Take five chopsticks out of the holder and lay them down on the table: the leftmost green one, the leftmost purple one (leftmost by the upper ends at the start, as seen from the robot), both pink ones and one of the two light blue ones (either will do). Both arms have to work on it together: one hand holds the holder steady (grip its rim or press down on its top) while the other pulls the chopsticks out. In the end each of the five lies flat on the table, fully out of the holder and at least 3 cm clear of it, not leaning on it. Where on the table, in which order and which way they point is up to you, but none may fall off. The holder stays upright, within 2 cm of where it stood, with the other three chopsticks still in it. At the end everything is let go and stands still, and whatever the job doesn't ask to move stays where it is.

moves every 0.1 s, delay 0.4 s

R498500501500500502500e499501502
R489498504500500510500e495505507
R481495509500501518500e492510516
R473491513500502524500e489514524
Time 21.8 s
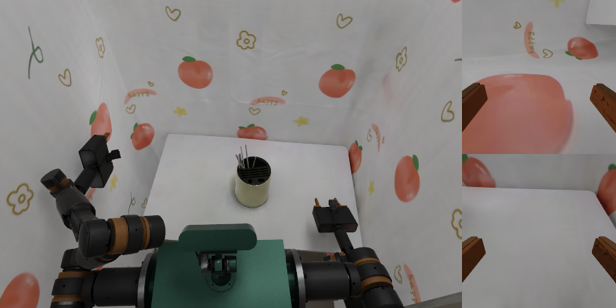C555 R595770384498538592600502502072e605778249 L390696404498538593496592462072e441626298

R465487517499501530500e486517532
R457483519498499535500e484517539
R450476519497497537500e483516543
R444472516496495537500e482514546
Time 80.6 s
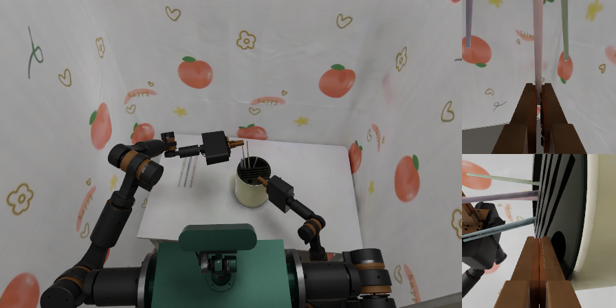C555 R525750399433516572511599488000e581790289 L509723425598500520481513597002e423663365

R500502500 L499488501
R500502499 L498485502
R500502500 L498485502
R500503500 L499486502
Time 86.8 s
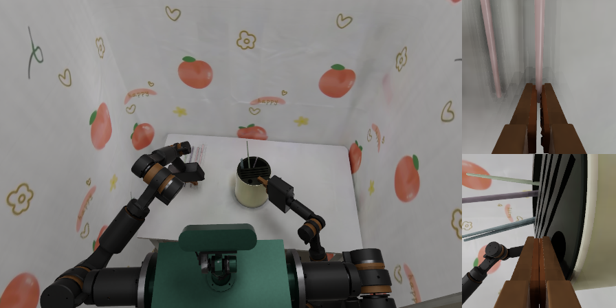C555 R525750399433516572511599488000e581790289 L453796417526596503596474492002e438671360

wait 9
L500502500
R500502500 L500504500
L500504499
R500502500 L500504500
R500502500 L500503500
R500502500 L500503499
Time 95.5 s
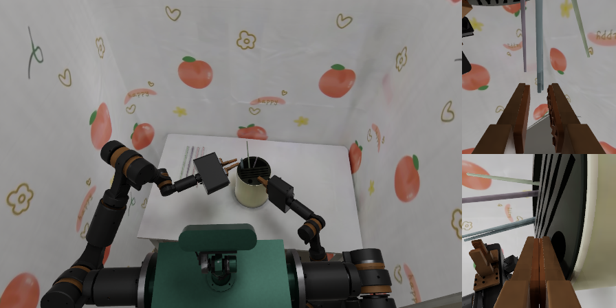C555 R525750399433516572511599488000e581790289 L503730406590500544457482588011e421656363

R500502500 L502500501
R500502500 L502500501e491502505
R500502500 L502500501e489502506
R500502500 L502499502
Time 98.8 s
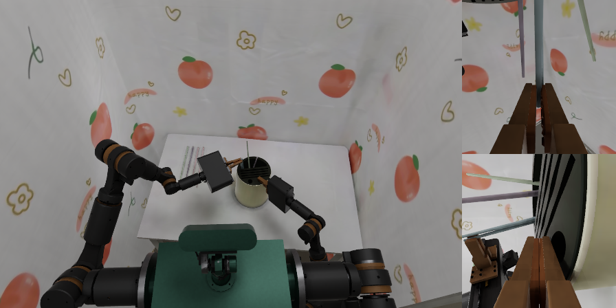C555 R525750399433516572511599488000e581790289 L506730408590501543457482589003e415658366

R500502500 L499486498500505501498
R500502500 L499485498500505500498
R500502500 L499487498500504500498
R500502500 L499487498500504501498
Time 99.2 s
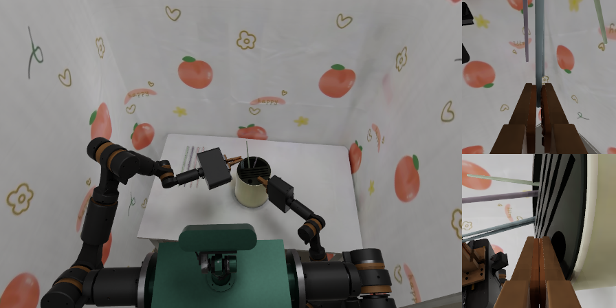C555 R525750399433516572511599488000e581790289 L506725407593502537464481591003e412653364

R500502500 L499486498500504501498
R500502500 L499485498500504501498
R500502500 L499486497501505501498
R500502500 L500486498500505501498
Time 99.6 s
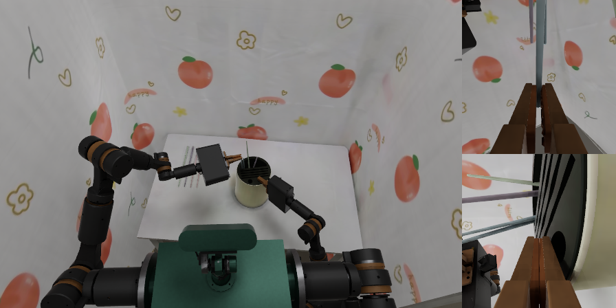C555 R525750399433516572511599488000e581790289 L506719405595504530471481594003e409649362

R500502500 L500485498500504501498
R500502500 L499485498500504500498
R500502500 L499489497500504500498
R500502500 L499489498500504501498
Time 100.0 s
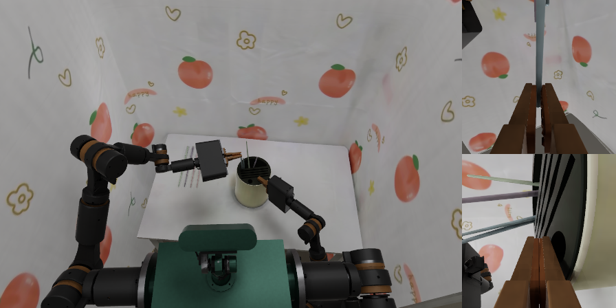C555 R525750399433516572511599488000e581790289 L506714404597505523478480595003e407645359

R500502500 L499486498500505501498
R500502499 L499485498500504501498
R500502500 L499486498500504501498
R500502500 L499486497500505501498
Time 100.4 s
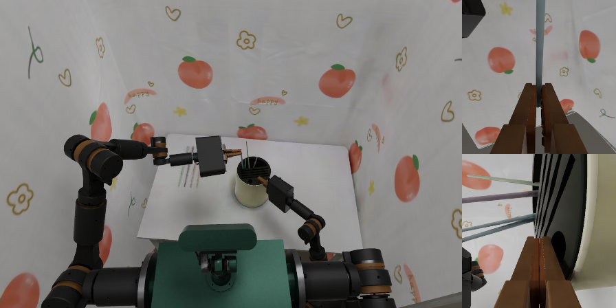C555 R525750399433516572511599488000e581790289 L506708403598506517484479597003e406641356

R500502500 L500486497500505501498
R500502500 L500486498500504501498
R500502500 L499488498499504501498
R499502500 L499488498500504501498
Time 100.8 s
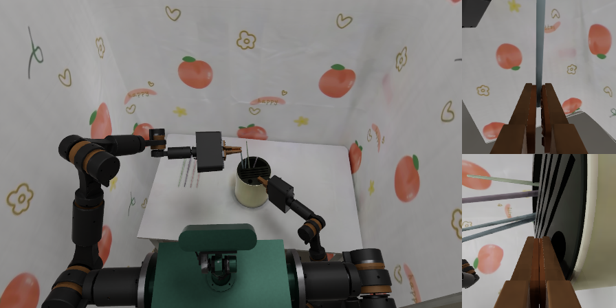C555 R525750399433516572511599488000e581790289 L506702401599508510492479597003e405638353

R500502500 L500487497500504501498
R500503500 L500486497500504501498
R500502500 L499486498500505501498
L499486498500505501498
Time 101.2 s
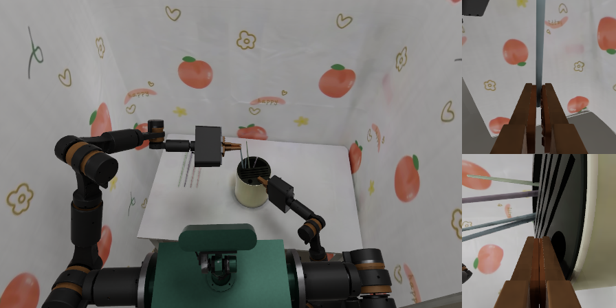C555 R525750399433516572511599488000e581790289 L505697400600509503499479598003e405636351

R500502500 L499487498501504501498
R500502500 L499487497501504501498
R500502500 L500489498500504501498
R500502500 L500494499
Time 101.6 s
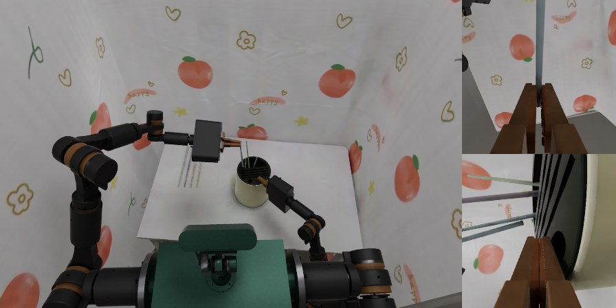C555 R525750399433516572511599488000e581790289 L505691399599511496506479598003e406634349

R500503500
R500502500
R500502499
R500502500
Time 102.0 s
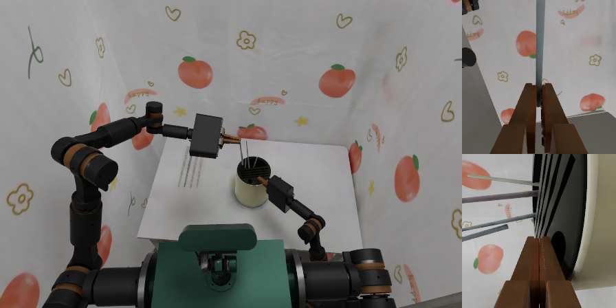C555 R525750399433516572511599488000e581790289 L505686398599512490512479597003e406633348

hold
R499502500
R500502500
R500502500
R500502500
R500502500
R500502500
R500502500
R500502500 L500508502502500501498e501502502
R500502499 L498530506507500506498e506506505
R500502499 L495559510512501514498e513511508
R500502500 L490583513518502520498e519517511
R500502500 L482601515523505524498e523522514
R500502500 L472611515526510527498e527527515
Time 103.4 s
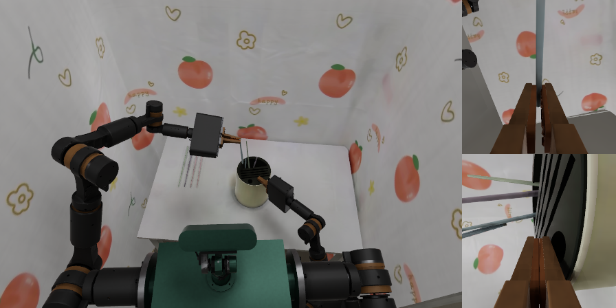C555 R525750399433516572511599488000e581790289 L504688399599514490513475596003e408634348

R500502500 L463612514528515529498e529531514
R500502500 L455610513528520530498e531533512
R500502500 L451601511527524529498e531535510
R500502500 L452589511526527527498e529534507
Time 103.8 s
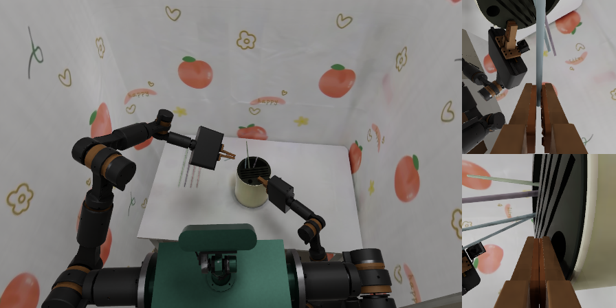C555 R525750399433516572511599488000e581790289 L498726405588548495530454584003e415641353

R500502500 L456574511523529525498e527533504
R500502500 L462559510519528522498e523529502
R500502500 L471545508515524517498e519524501
R500503500 L481530505510518512498e514518499
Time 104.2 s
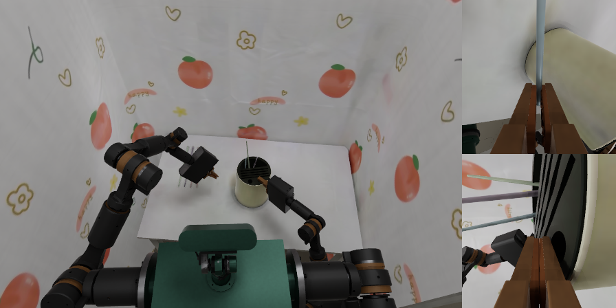C555 R525750399433516572511599488000e581790289 L477771411556583500574449544002e428655358

R500502500 L489517503506512507498e509511499
L496506501502505503498e503504500
R499502500
R499502500
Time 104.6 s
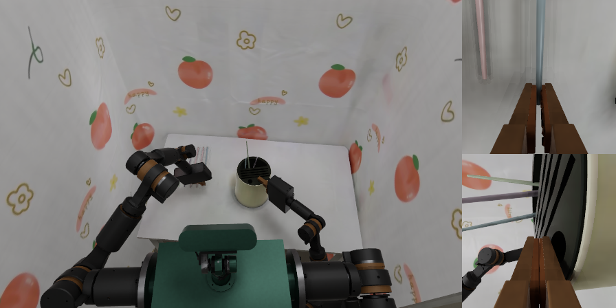C555 R525750399433516572511599488000e581790289 L462794415530595507595470499002e437666359

R500502500
R500503500
R500502500
hold
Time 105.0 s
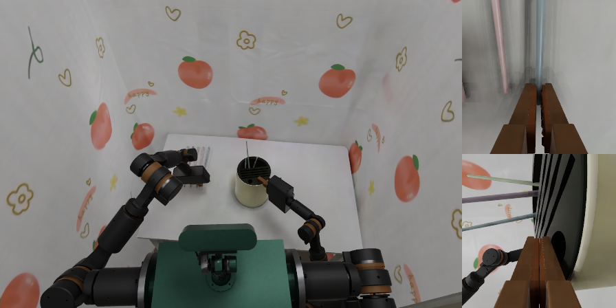C555 R525750399433516572511599488000e581790289 L459797416526596509596475491002e439668359

R500502500
R500502500
R500502500
R500502500
R500502500
R500502500
R500503500
R500502500 L500504500
R500502500 L500509500
R500502500 L500507500500500500514
R500502499 L500502499500500499509
R500502500
R500502500
R500502500
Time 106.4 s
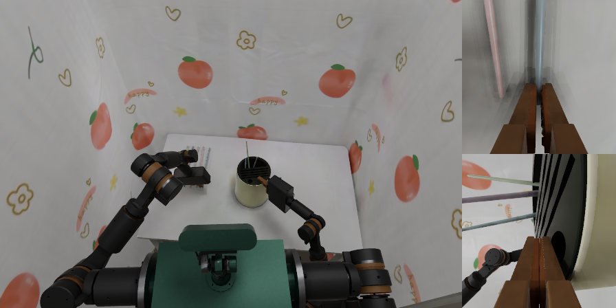C555 R525750399433516572511599488000e581790289 L460799416526596509596475491005e438669360

R500502500
R500502500
R499496500 L500495500
R500490500 L500491500
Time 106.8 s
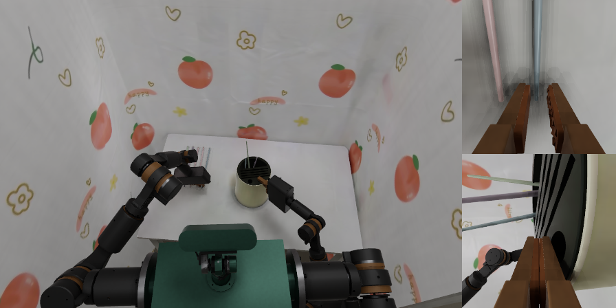C555 R525750399433516572511599488000e581790289 L460799416527596509596474491011e438669360

R500491500 L500491501
R502491498501500501530 L501490501500500500529
R505490495500500500530 L500487500500500500529
R506489494500500500523 L500486500500499500520
R505488494501500500512 L500486501500499500508
R505489494 L500486501
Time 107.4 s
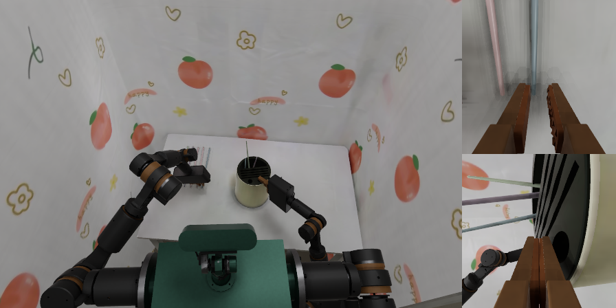C555 R526749399433518572513598487004e580790291 L460796416527596509596474490015e438667359

R505488494 L500486500
R506488494 L500486500
R505488494 L500486501
R503493497 L500493501
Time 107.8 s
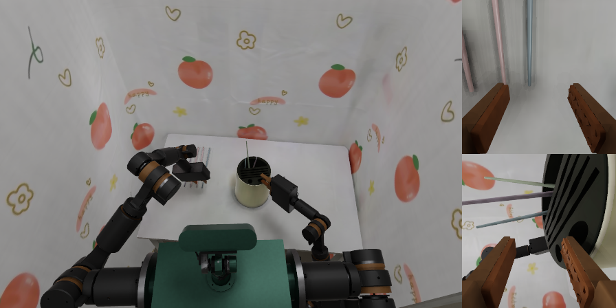C555 R528744396433518572513598487030e580790293 L460790417527596509596474491040e438664357

hold
hold
hold
hold
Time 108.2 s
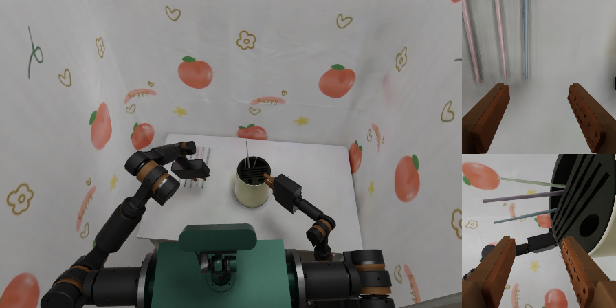C555 R530740394433518572512598487030e580790296 L460784417527596509596474491040e438660355

hold
hold
hold
hold
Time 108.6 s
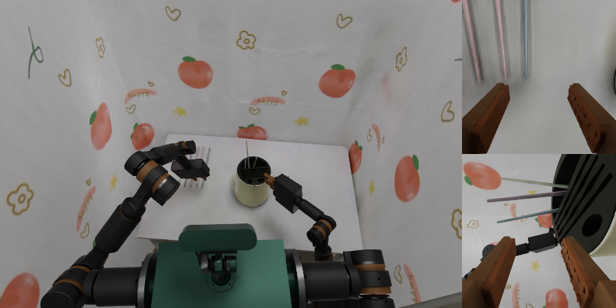C555 R530739393433518572512598487030e580790297 L460784417527596510596474491040e438660355

hold
hold
hold
hold
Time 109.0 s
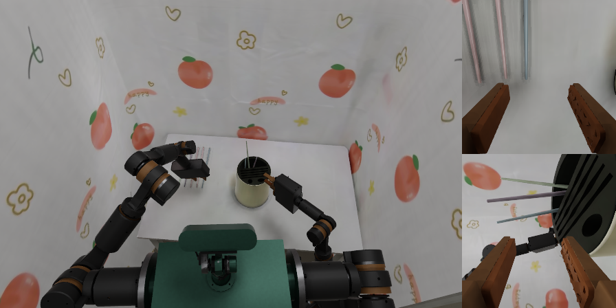C555 R530739393433518572512598487030e580790297 L460784417527596510596474491040e438660355

hold
hold
hold
hold
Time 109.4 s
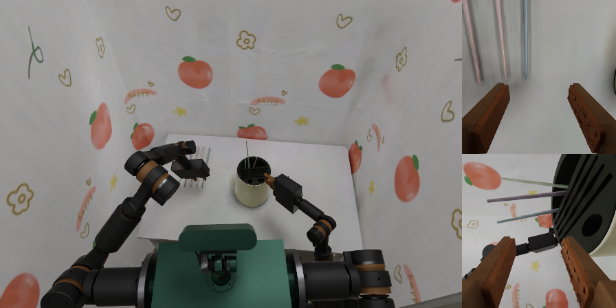C555 R530739393433518572512598487030e580790297 L460784417527596510596474491040e438660355

done
